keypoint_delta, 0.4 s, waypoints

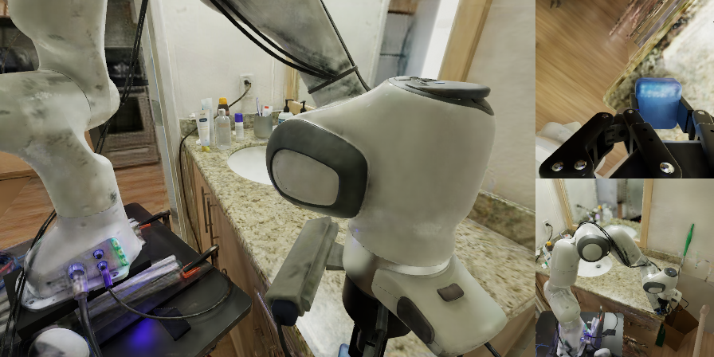R 123 368 196, 0 100 0, 43 0 91, 40. Camera 382, 1 45 90, 100 -1 0

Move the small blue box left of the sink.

R500460500517499537483499464
